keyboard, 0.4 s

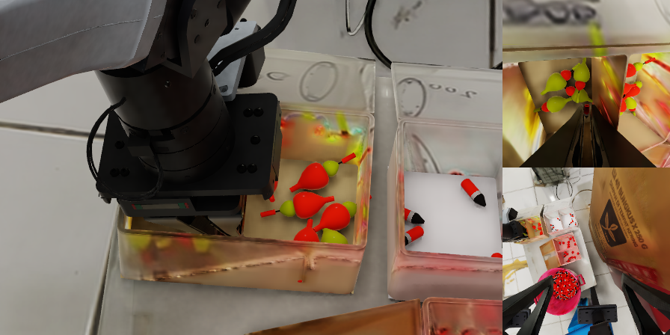R 253 397 213, 15 89 43, 95 -1 -31, 98. L 21 678 449, 26 96 6, 96 -26 -11, 12. Camera 703, 5 81 58, 100 -6 0

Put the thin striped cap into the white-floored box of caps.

L> f2
